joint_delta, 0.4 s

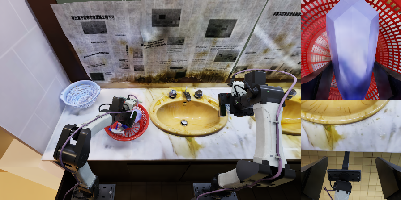R joints -11 85 110 -87 -6 -10, 276 -352 306, 48 2 -88, 2 -100 -1, 87. L joints -17 99 63 -16 14 10, 386 154 72, 50 -40 -77, -55 -83 8, 70. Camera -129 30 888, 65 -1 -76, -1 -100 1

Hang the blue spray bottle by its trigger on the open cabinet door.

L503442577394482542460
